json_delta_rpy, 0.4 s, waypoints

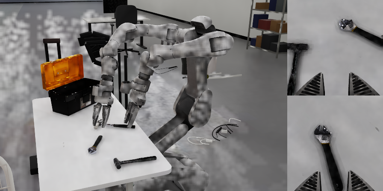R 383 5 96, 32 25 -91, 58 -81 -1, 47. L 289 171 152, 34 -5 -94, -13 -99 0, 44. Base. Camera 907 1473 824, -45 -83 -34, -88 48 0

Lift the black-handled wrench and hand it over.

{"right": {"position": {"x": 33.0, "y": 40.2, "z": -31.7}, "rotation": {"roll": 1.0, "pitch": -1.6, "yaw": 16.0}, "grip": 0.40}, "left": {"position": {"x": 0.3, "y": 0.2, "z": 0.2}, "grip": 0.38}, "base": {"forward": -0.1, "left": -0.1, "turn_left": 0.0}}
